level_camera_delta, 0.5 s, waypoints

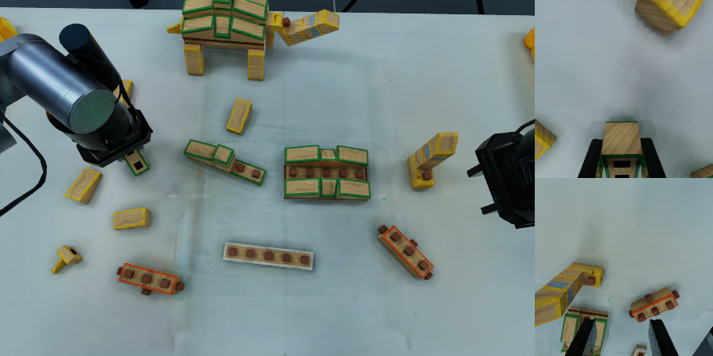R 324 468 124, -4 100 -1, 17 0 -98, 47. L -260 591 235, -3 100 4, 84 0 55, 31. Camera 623, 1 96 29, 100 -1 0

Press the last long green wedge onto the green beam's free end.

R400448485499484562501 L544418468505480459469
